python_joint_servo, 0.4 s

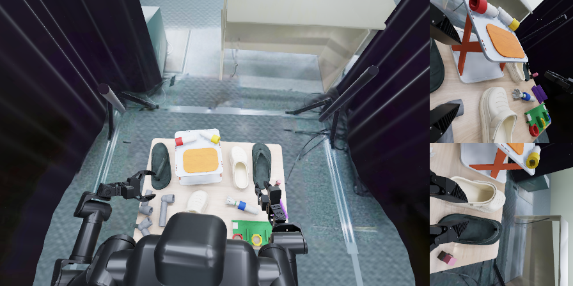R joints 36 -16 -16 -149 -17 55 12, 362 -273 165, 81 18 -56, 21 -98 0, 30. L joints 23 40 15 -110 0 -21 -68, 337 232 167, 30 -80 -53, -89 -4 -45, 94. Camera 58 -46 1233, 44 1 -90, 5 -100 1
right.servo_j([0.620, -0.271, -0.272, -2.609, -0.290, 0.954, 0.209])
right.gripper.move(0.030)
left.servo_j([0.397, 0.695, 0.269, -1.916, 0.002, -0.362, -1.185])
left.gripper.move(0.094)

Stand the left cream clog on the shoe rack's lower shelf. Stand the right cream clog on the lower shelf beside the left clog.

right.servo_j([0.651, -0.303, -0.173, -2.567, -0.304, 0.855, 0.086])
left.servo_j([0.322, 0.793, 0.147, -1.922, -0.066, -0.491, -1.282])
